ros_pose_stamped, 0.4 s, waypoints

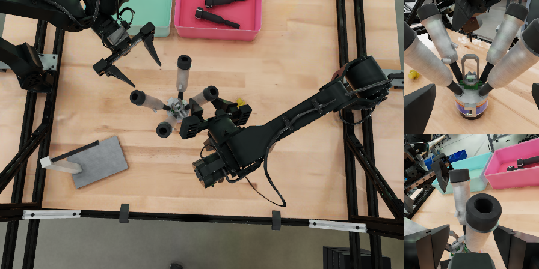R -77 -12 150, 78 49 -38, 33 -85 -41, 51. L -10 135 145, -69 -67 -26, -70 72 0, 79. Camera -309 -16 884, 20 0 -98, 4 -100 0
right_pose: {position: {x: -0.0773, y: -0.0116, z: 0.1495}, orientation: {x: -0.830, y: -0.041, z: -0.486, w: 0.272}}
right_gripper: {position: 0.0515}
left_pose: {position: {x: -0.0098, y: 0.1351, z: 0.1453}, orientation: {x: 0.298, y: -0.737, z: 0.229, w: 0.562}}
left_gripper: {position: 0.0788}

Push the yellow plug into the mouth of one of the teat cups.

right_pose: {position: {x: -0.0985, y: -0.0342, z: 0.1890}, orientation: {x: -0.829, y: -0.041, z: -0.487, w: 0.272}}
right_gripper: {position: 0.0526}
left_pose: {position: {x: -0.0096, y: 0.1351, z: 0.1455}, orientation: {x: 0.298, y: -0.736, z: 0.229, w: 0.562}}
left_gripper: {position: 0.0795}
